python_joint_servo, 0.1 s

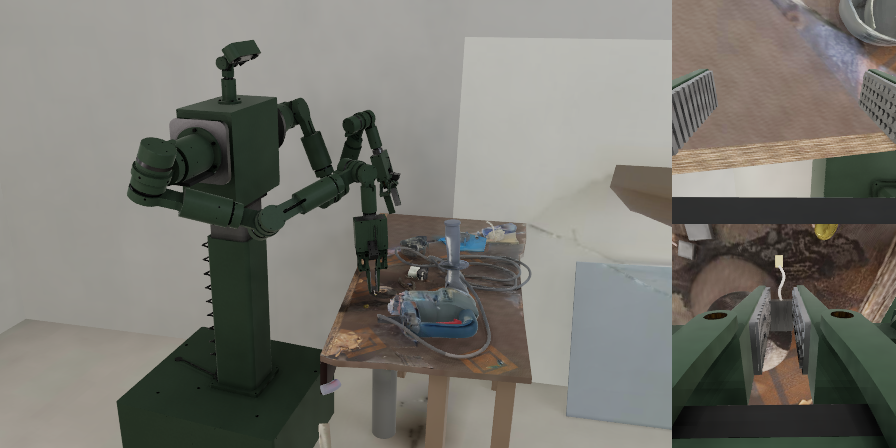R joints 157 -122 44 42 31 -102 -60, 469 -44 43, 6 4 -100, -90 -44 -7, 14. L joints -110 -87 108 -139 -5 139 -24, 405 438 118, 32 0 -95, 4 -100 2, 85. Camera 943 -1678 857, -32 88 -34, 94 34 0
right.servo_j([2.734, -2.127, 0.765, 0.726, 0.535, -1.782, -1.049])
right.gripper.move(0.014)
left.servo_j([-1.928, -1.514, 1.883, -2.418, -0.095, 2.426, -0.424])
left.gripper.move(0.085)

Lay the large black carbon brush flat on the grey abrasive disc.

right.servo_j([2.755, -2.155, 0.753, 0.660, 0.546, -1.736, -1.084])
right.gripper.move(0.009)
